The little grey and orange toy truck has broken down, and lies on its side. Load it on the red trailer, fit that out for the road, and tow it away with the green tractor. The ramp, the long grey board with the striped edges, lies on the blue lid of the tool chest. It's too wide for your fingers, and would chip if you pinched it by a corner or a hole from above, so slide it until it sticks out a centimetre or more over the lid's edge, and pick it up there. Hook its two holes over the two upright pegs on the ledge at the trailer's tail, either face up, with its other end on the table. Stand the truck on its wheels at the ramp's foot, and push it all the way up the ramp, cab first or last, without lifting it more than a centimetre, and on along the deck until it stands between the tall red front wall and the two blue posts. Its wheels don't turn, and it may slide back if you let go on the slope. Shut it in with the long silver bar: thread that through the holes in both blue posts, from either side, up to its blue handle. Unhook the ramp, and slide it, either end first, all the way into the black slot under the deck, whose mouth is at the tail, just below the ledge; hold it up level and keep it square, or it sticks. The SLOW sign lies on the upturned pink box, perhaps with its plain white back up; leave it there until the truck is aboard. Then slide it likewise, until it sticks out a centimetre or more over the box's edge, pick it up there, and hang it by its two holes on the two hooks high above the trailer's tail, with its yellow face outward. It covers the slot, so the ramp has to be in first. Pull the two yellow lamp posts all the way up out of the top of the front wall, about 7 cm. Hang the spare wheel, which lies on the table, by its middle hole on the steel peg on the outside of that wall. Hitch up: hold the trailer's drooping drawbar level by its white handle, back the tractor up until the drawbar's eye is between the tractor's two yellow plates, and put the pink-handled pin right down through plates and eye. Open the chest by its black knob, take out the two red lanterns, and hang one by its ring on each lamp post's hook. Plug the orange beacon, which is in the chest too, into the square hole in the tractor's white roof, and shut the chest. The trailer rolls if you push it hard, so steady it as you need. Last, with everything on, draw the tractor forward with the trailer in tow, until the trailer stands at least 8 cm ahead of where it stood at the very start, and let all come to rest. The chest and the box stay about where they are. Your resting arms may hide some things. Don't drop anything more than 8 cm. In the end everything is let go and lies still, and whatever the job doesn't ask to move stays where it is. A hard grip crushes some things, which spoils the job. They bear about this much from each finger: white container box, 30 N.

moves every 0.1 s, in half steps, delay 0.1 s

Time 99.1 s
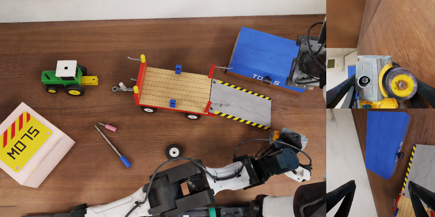C569 R589660347512582555486557419080 L604713303574541553480589460072

L513492508505500494500
L511494509505500494500
L511488509505498494500
L510490508
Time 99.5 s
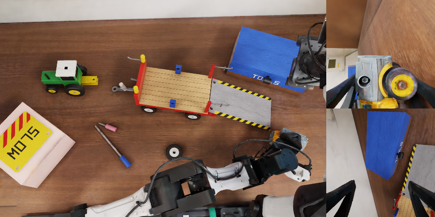C569 R589660347512582556486557419080 L604714304575539554481590461072

L508490509
L510488508
L510488508
L508488509
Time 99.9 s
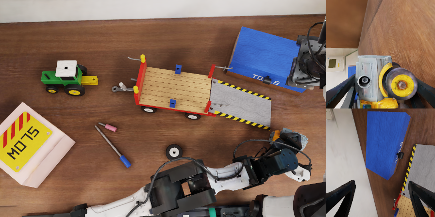C569 R589660347512582556486557419080 L604714304575539554481590461072

L506490505
L503490505
L503490505
L502490503
